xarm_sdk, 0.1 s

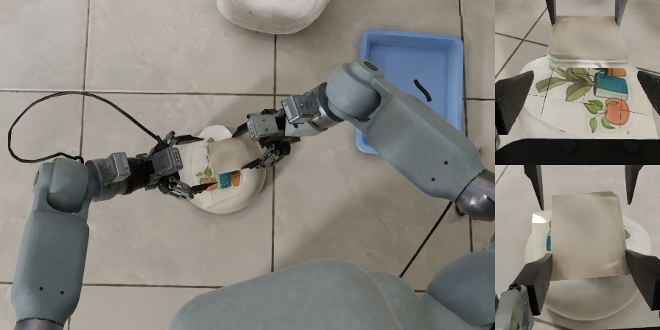R 373 -57 132, 0 69 -72, 100 0 0, 63. L 374 6 126, 1 -85 -53, -100 -1 0, 89. Camera 96 12 1440, 19 -6 -98, -29 -96 0
right.set_servo_cartesian([373.4, -56.6, 132.0, 179.8, -43.9, 90.1])
right.set_gripper_position(528)
left.set_servo_cartesian([374.4, 6.0, 126.3, -179.6, -58.0, -89.9])
left.set_gripper_position(748)

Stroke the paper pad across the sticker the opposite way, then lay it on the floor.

right.set_servo_cartesian([373.4, -56.6, 131.9, 179.6, -43.9, 90.1])
right.set_gripper_position(185)
left.set_servo_cartesian([371.8, -7.8, 127.0, -179.6, -58.5, -90.0])
left.set_gripper_position(753)
